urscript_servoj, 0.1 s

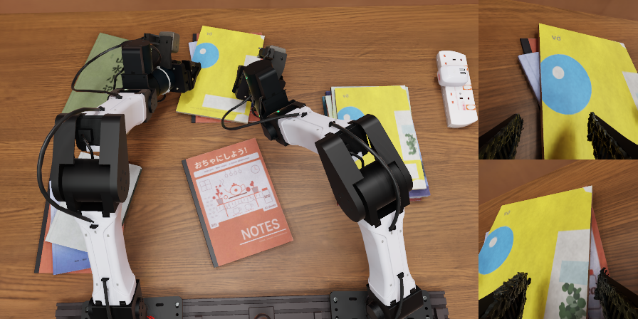R joints 28 132 79 15 13 36, 540 -9 44, 81 18 -55, -4 -93 -37, 52. L joints -4 131 80 12 28 -6, 565 145 42, 66 -50 -56, -33 -86 38, 51. Camera 32 35 897, 32 -1 -95, -3 -100 0
servoj([0.4854, 2.3013, 1.3848, 0.2655, 0.2192, 0.6322]) # right
rq_move(107) # right
servoj([-0.0619, 2.2898, 1.3983, 0.2116, 0.4813, -0.1077]) # left
rq_move(109) # left

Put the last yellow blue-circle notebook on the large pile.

servoj([0.4783, 2.3222, 1.3828, 0.2834, 0.2133, 0.6250]) # right
rq_move(110) # right
servoj([-0.0665, 2.3091, 1.4027, 0.2217, 0.4784, -0.1060]) # left
rq_move(110) # left
